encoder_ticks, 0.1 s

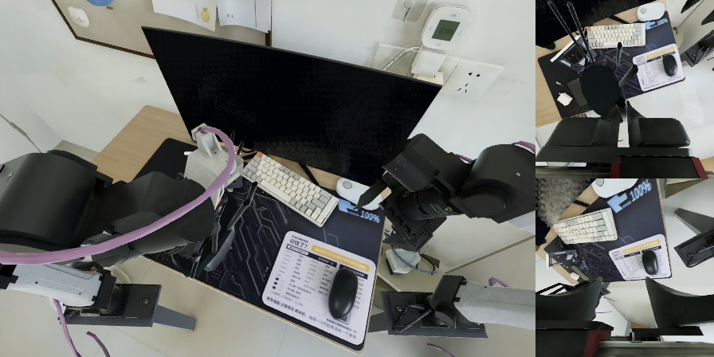R joints 51 67 74 -80 10 98, 141 -215 215, 32 11 -94, -69 -65 -32, 87. L joints -88 87 110 -82 -31 -40, 81 96 316, 54 -42 -73, -62 -78 -1, 10. Camera -84 -5 719, 54 3 -84, 3 -100 -1
2633,2813,2893,1141,2165,3160,87,1051,3041,3296,1120,1691,1590,10

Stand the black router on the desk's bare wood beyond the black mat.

2527,2789,2819,1177,2108,3065,87,1094,2952,3278,1104,1683,1666,0
